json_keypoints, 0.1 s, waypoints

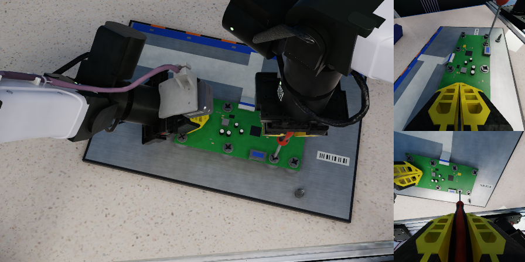R 199 -117 153, -3 -3 -100, -10 -99 3, 18. L 272 -11 43, 1 -83 -55, -99 5 -9, 0. Camera -19 31 711, 37 -5 -93, -8 -100 2
{"right": {"points": [202.7, -113.7, 273.2, 200.6, -98.0, 152.7, 196.8, -136.0, 153.9]}, "left": {"points": [271.0, 88.9, 109.4, 262.0, -10.8, 42.4, 281.9, -11.8, 44.2]}}

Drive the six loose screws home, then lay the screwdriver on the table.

{"right": {"points": [205.5, -112.9, 270.4, 210.5, -111.0, 150.1, 192.7, -120.3, 150.9]}, "left": {"points": [262.4, 95.7, 93.4, 248.1, 1.3, 20.1, 268.0, 0.3, 20.2]}}
